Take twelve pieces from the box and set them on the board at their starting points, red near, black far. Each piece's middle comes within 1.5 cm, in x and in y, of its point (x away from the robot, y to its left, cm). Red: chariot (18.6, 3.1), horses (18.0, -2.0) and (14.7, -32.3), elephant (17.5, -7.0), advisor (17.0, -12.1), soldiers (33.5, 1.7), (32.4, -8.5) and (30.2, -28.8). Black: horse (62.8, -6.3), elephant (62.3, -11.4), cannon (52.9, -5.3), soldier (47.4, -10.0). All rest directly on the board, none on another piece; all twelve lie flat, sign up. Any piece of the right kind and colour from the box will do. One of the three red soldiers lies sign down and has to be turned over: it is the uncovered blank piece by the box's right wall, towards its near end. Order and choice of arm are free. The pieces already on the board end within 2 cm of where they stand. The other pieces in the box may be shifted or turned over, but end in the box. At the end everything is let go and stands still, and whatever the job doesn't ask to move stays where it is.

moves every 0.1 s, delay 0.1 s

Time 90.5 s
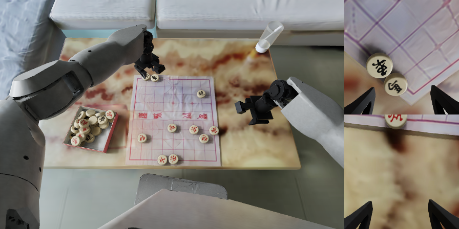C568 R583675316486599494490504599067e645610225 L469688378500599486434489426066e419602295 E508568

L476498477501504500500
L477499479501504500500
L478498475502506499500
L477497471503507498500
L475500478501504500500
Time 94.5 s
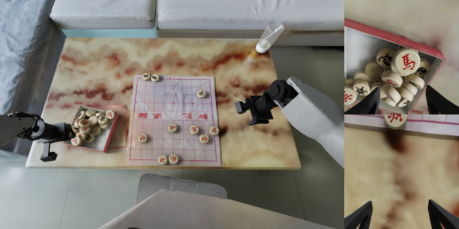C568 R583675316486599494490504599067e645610225 L390681293510599509401511488055e352545225 E508568

L495507494
L498506498
L500507501
L501509502
L501507500
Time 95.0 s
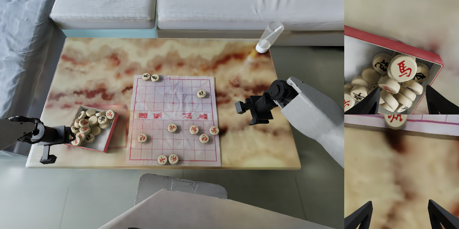C568 R583675316486599494490504599067e645610225 L389684291510599509401511490055e352545225 E508568

L501506500
L501506500
L500504500
L501503499
L499501500
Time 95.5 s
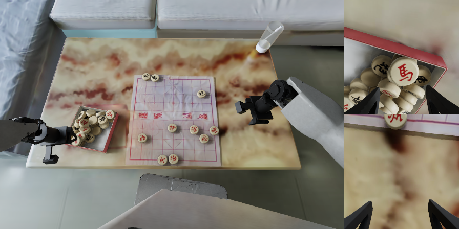C568 R583675316486599494490504599067e645610225 L390686291510599509401511490055e353548227 E508568

hold
L499507500
L500514500
L501517500501500500500
L503517501
L502515501
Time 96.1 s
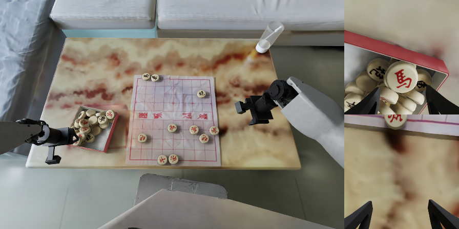C568 R583675316486599494490504599067e645610225 L389691292510599510401511490055e353550228 E508568

L501514502
L502512501
L502511501
L501508501
L501506502
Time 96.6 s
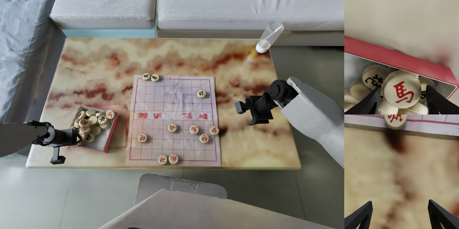C568 R583675316486599494490504599067e645610225 L390697292510599510401511490055e354555230 E508568

L501504502
L500503501
hold
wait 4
L500500500500500500495
L501500500500500500495
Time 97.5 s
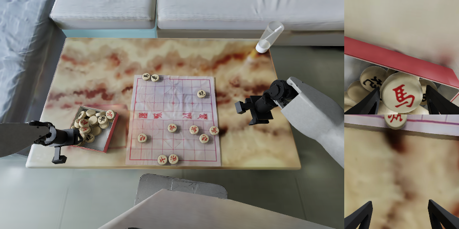C568 R583675316486599494490504599067e645610225 L390698293510599510401511490054e354556231 E508568

L501500500500500499490
L500500501500500500490
L500500500500500500490
L500500500500500500490
L500500500500500500495
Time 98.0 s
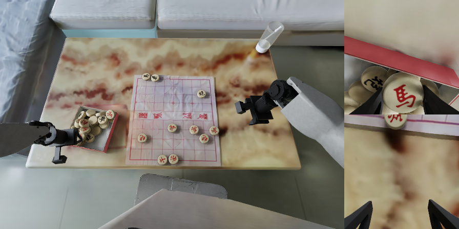C568 R583675316486599494490504599067e645610225 L390698293511599510401512490046e354556231 E508568

L500500500500500500495
L501496503500500500495
L501492506500500500505
L500490504
L500488501
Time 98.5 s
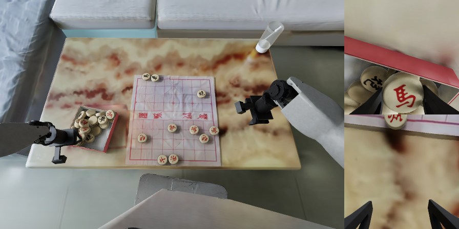C568 R583675316486599494490504599067e645610225 L390697293510599510401511490046e354556231 E508568

L499483500
L499479500
L499476501
L499475501
L499484501
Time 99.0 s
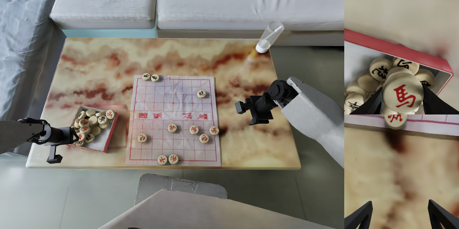C568 R583675316486599494490504599067e645610225 L390689292511599510401511490046e353550228 E508568

L499493501
hold
hold
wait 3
L515498498499499500500
L530497496499498500500
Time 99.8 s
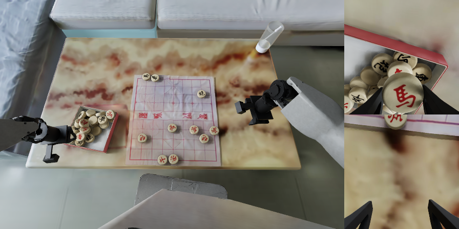C568 R583675316486599494490504599067e645610225 L390686292509599509401510490046e353548227 E508568

L532497498
L534498498500499498500
L532498498499498500500
L538497497499498500500
L530497499
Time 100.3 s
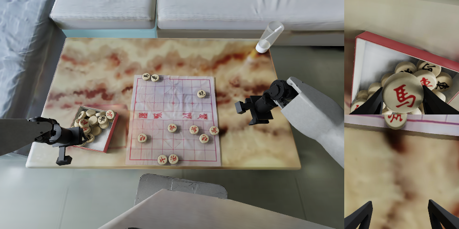C568 R583675316486599494490504599067e645610225 L404685290509599507401509486046e353551229 E508568

L531499498500499499500
L531499497499498500500
L537499497499498500500
L532499499
L530500498499499499500
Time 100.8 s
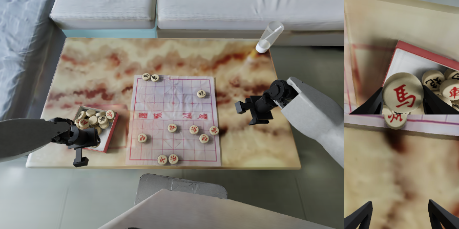C568 R583675316486599494490504599067e645610225 L419685288509599505402509484046e354557233 E508568

L531500497499497500500
L538500497499497500500
L533500497
L531501498
L531501498499498500500
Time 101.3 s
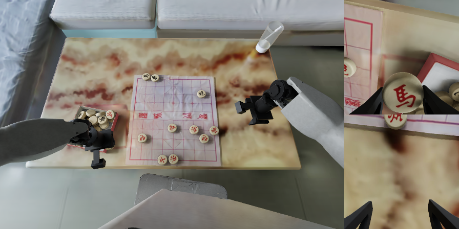C568 R583675316486599494490504599067e645610225 L434685286509600503402509481046e357566238 E508568

L537502496499497500500
L533500497
L531501496499499499500
L529502496
L538503497499498500500
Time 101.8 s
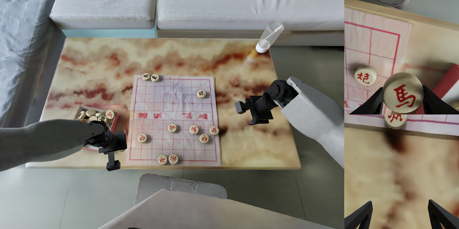C568 R583675316486599494490504599067e645610225 L447686284507600501403507477046e360574243 E508568

L531502498
L531501497499498499500
L531501497
L539502496499498500500
L531501497
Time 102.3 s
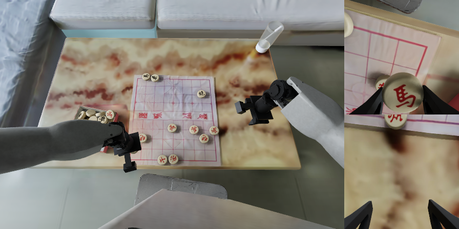C568 R583675316486599494490504599067e645610225 L461687282506600499404505474046e366585249 E508568

L530501497499498499500
L530502497499497500500
L539503495498497500500
L531502497
L528502498
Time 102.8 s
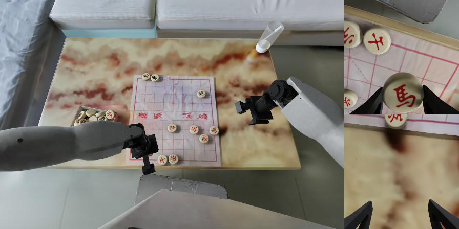C568 R583675316486599494490504599067e645610225 L478688279507600496404506471046e375597255 E508568

L529502498499498500500
L537503496499497500500
L531501496
L529502496499499499500
L529504497498497501500
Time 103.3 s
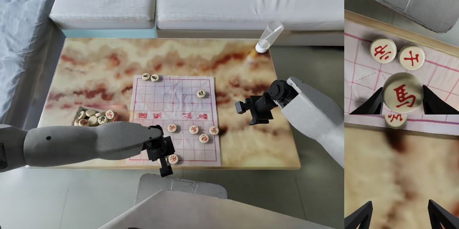C568 R583675316486599494490504599067e645610225 L492688278508600495405506469046e385607261 E508568

L537504496498497501500
L532500496
L530501496499499499500
L529503496499497501500
L536504496499497501500
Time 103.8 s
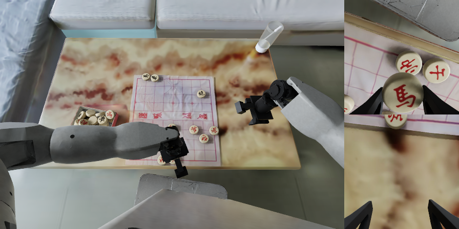C568 R583675316486599494490504599067e645610225 L505690276506600492406503465046e396615265 E508568

L531501496
L529501495499499499500
L529504496498497500500
L535506496498497501500
L530502494
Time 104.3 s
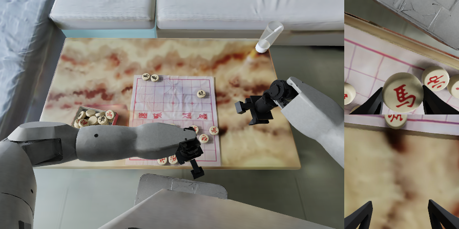C568 R583675316486599494490504599067e645610225 L520691275506599490408502462046e409622268 E508568

L529502494499499499500
L529507496499497501500
L532509496498497501500e533509509
L536510493498498499500e533509508
L530511496
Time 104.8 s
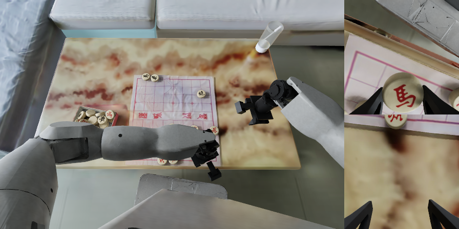C568 R583675316486599494490504599067e645610225 L535694272506599487409500459046e423628270 E508568

L520510500500498500500
L509513499
L502516499
L499515499
L498513498
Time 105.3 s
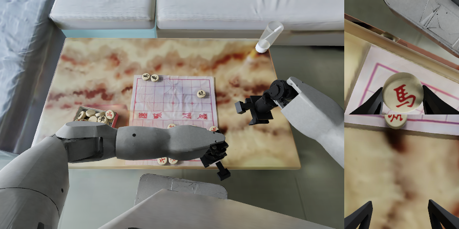C568 R583675316486599494490504599067e645610225 L542699273507599488410501457046e431630271 E508568

L499512498
L500510499
L500509499
L500509498
L500507498
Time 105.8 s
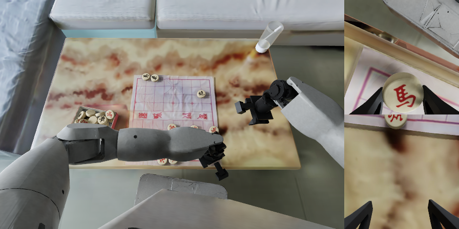C568 R583675316486599494490504599067e645610225 L542703273507599488410501457046e431631270 E508568

L499506498
L500506499
L500505499
L500504498
L500503498500500500523
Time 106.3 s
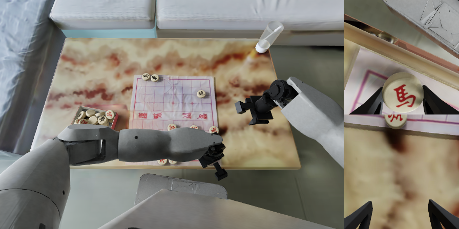C568 R583675316486599494490504599067e645610225 L542705273507599487410501457046e432632270 E508568

L500502499500499500523
L500502499500499500515
L499502499
hold
hold
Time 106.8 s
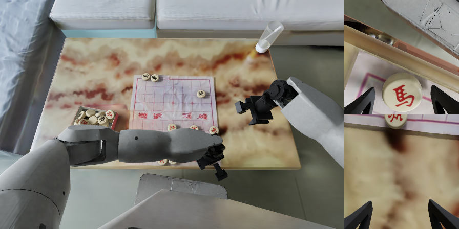C568 R583675316486599494490504599067e645610225 L542705272507599487410501457067e432632269 E508568

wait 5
L500496503
L500492506
L500489506
L500488504
L498480503500499501500
L497472503
L486473508499496502500
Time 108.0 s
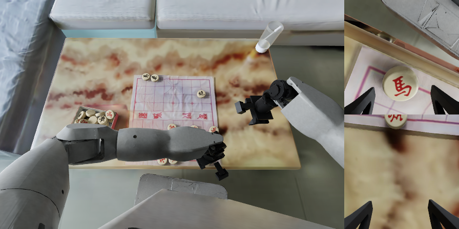C568 R583675316486599494490504599067e645610225 L541700272506599487410499456067e430631270 E508568

L474479513499492503500
L466485514500491504500
L463490512500492504500e470483506
L464492511499492504500e471482506
L463492514500492504500
